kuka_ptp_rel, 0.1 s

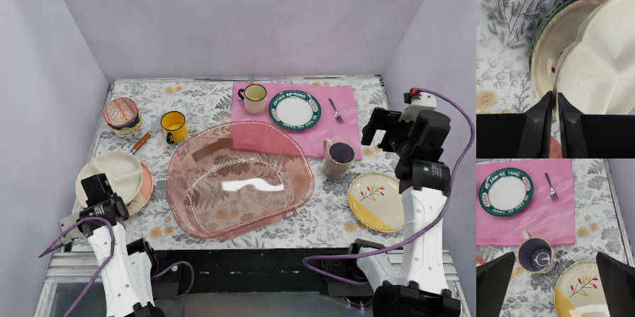R joints -14 54 60 -33 -10 1, 298 -351 285, 91 -6 -41, -10 -99 -8, 91. L joints 26 35 36 -62 -15 -92, 147 390 113, 30 45 -84, 76 42 49, 5. Camera -186 20 958, 51 2 -86, 0 -100 -2

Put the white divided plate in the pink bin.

L: PTP_REL {A1 -2.19, A2 0.32, A3 3.37, A4 -2.37, A5 0.69, A6 0.27}
L: GRIP(0.0)
